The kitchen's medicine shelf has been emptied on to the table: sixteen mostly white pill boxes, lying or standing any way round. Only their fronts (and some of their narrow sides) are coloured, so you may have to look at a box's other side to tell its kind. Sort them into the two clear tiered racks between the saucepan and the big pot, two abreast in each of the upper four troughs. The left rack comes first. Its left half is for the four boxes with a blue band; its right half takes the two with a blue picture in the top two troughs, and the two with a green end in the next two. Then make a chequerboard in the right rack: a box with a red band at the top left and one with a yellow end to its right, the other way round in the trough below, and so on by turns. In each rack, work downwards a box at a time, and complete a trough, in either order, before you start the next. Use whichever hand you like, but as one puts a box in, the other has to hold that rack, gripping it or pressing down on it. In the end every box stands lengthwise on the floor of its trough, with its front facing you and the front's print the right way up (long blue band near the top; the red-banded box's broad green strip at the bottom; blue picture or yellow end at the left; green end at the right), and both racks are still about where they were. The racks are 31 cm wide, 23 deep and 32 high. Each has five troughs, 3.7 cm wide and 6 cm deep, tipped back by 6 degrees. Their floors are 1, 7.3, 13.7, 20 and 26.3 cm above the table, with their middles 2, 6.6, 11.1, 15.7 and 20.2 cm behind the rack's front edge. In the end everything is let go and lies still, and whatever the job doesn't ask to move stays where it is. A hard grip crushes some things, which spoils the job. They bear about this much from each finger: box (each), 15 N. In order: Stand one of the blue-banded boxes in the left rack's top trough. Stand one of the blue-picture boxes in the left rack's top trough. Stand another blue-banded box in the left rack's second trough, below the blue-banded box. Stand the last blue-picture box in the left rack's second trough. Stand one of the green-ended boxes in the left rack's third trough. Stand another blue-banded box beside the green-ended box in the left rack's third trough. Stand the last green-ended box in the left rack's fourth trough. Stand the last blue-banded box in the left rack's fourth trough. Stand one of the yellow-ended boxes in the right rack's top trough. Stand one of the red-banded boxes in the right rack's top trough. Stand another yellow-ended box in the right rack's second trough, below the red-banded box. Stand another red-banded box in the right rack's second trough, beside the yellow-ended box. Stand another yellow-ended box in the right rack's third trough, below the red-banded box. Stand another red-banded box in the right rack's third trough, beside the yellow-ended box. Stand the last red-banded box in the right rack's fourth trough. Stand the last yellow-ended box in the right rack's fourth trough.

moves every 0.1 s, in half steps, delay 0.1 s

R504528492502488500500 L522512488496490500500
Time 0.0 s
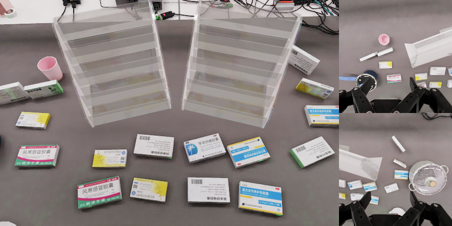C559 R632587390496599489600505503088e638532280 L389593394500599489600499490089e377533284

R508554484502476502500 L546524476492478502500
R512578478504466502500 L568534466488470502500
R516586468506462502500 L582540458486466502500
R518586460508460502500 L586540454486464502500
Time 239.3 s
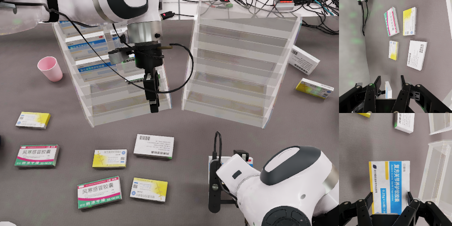C559 R544676309502582557503443582076e617532265 L490647342509576436500565576050e411552302

R382478546540496500500
R380480548540498502500
R382482552532498504500
R382482554526500504500
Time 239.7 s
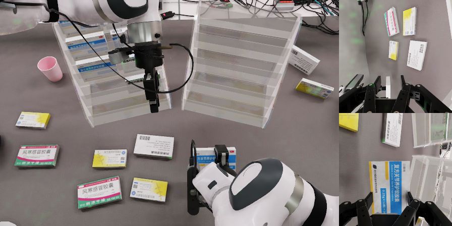C559 R533672314502571571498429571076e611536276 L490647342509576436500565576050e411552302

R384480558516502506500
R386474562512502508500
R388470566508500506500
R390466568508500506500
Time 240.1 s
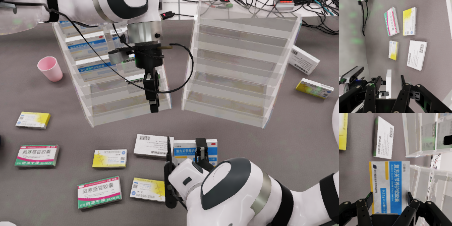C559 R518668320502567575498425567076e604541284 L490647342509576436500565576050e411552302

R394464568508500504500
R396464568508502504500
R406462568508502504500
R418464566508502504500
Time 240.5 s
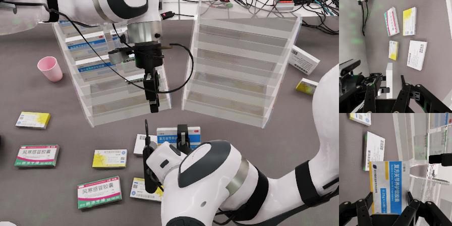C559 R507662328501566575498425566076e601544288 L490647342509576436500565576050e411552302

R434470556508502504500
R452470552508502502500
R466470548508502502500
R474470544508504502500
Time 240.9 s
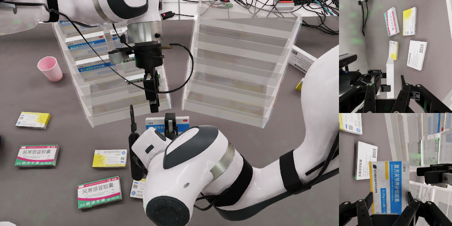C559 R501658333500566575498425566076e600546290 L490647342509576436500565576050e411552302

R480476538508504502500
R484478536506504502500
R488478536506504502500
R488476536506504502500
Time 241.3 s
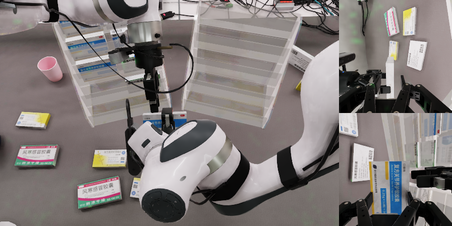C559 R500656335500566575498425566076e600546290 L490647342509576436500565576050e411552302

R490474536506504504500
R490472536506504504500
R490470534506504504500
R488472528506504504500
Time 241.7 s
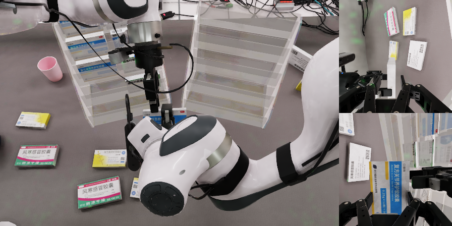C559 R500654338501566575498425566076e600546290 L490647342509576436500565576050e411552302

R488476524506504504500
R490480520504504504500
R490482518504504504500
R490482518504504504500
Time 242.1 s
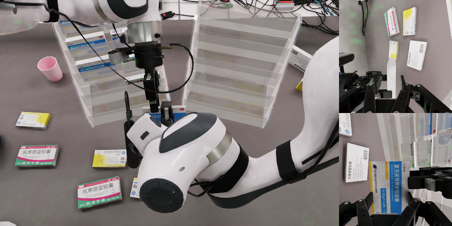C559 R499654338501566576498424566076e600546290 L490647342509576436500565576050e411552302

R490484518504504504500
R492486516504504502500
R496492514
R500496508
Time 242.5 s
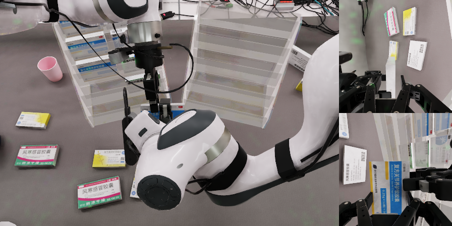C559 R498652340501565576500424565076e600546290 L490647342509576436500565576050e411552302

R500502504
hold
R498504498
R496504498
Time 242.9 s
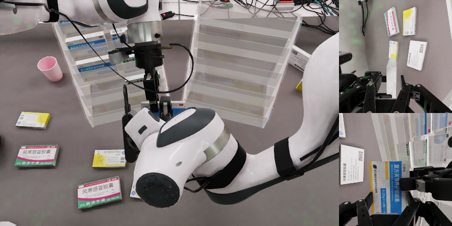C559 R499651341501564577500423564076e600546290 L490647342509576436500565576050e411552302

R496504498
R496504500
R498502500
R498502502
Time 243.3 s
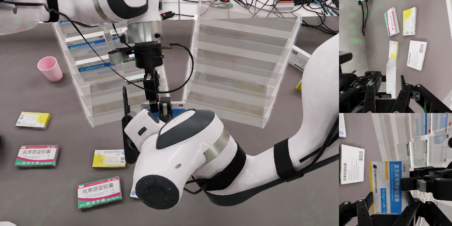C559 R499651341502564577500423564076e600546290 L490647342509576436500565576050e411552302

hold
hold
hold
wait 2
L500502502498504498468
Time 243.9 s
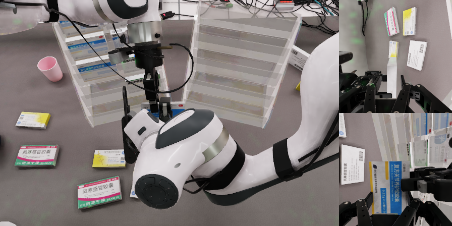C559 R498652341502564576500424564076e600546290 L490647342509576436500565576050e411553302

L500504504498506494468
L500502504498506494470
L498502502498504496488
hold
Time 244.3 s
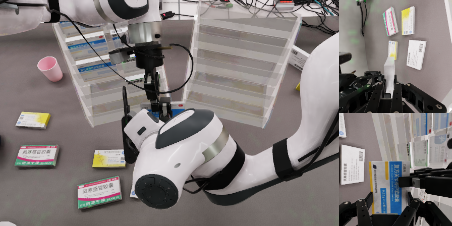C559 R498652341502564577500423564076e600546290 L491648342508576435503565576019e411553302

L498498500
L498496500
L498496500
L498496500
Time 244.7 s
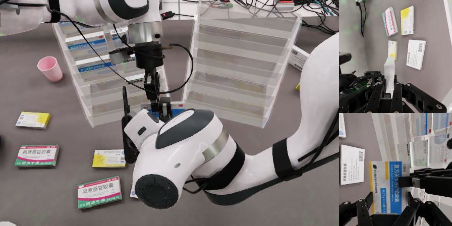C559 R498652341502564577500423564076e600546290 L491648342509576435503565576019e411553302

hold
hold
hold
hold
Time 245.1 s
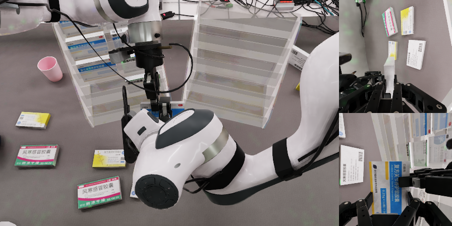C559 R498651341501564577500423564076e600546290 L490647343508576435504565576019e411553303

hold
hold
R502502498500500500513
R502502498500500500513
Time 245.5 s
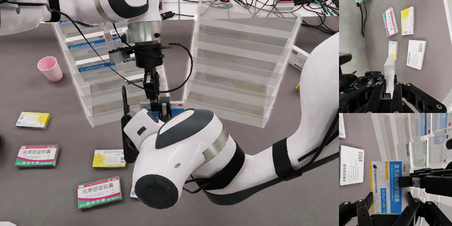C559 R498651341501564577500423564076e600546290 L490647342508575435504565576019e411553303

R502502498500500500512
hold
L502500496
L504500496
hold
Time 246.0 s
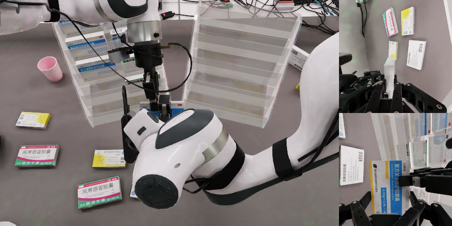C559 R498651341501564577500423564088e600546290 L490647343509575435504565576019e411553303

hold
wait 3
R500490490
R500482480
R502472470498498500500 L488512522506498502500
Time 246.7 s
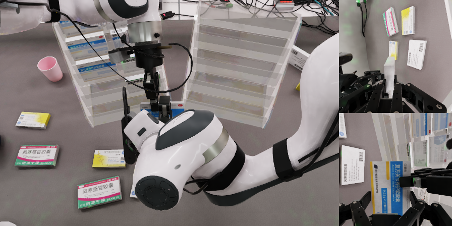C559 R498651340501564577500423564088e600546290 L490647342509575434504565575019e411553303

R504466466 L476522542512498502500
R512482488490490494500 L452520556524494506500
R518498510482480486500 L426516560534494508500
R520522538474472482500 L406504554542494512500
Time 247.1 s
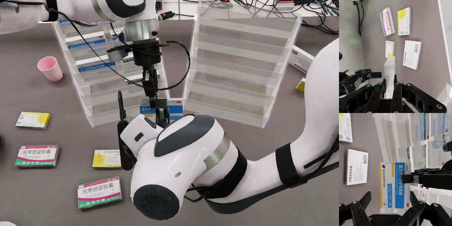C559 R496649337498566575496425565088e602545290 L488650349510579440500560580019e409552302

R520538556470468482500 L394488544546494512500
R518548564470466484500 L388476536548492512500
R514554562470464484500 L386474530548492512500
R508560558470462486500 L388476526548490512500
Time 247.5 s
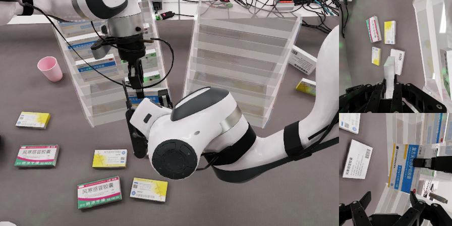C559 R499654346493574567480433571088e606545294 L477650357510589456495545589019e404545297

R500564554468460486500 L390480524546490512500
R496566554468460488500 L392482524546488512500
R492564558468460490500 L394482526546488510500
R486564560470460492500 L396482528546488510500
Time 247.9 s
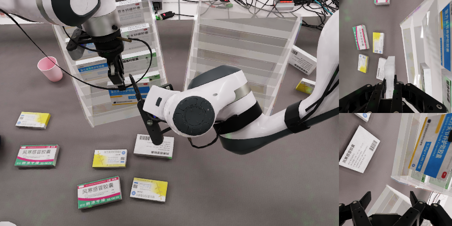C559 R502664356487583554458446573088e611549303 L461647365508597479488522597019e395536285

R482566562470458494500 L398482528546488508500
R480568558472458496500 L402484528546488508500
R478566552474460500500 L410486526542490506500
R476552540478470502500 L430488516534492504500
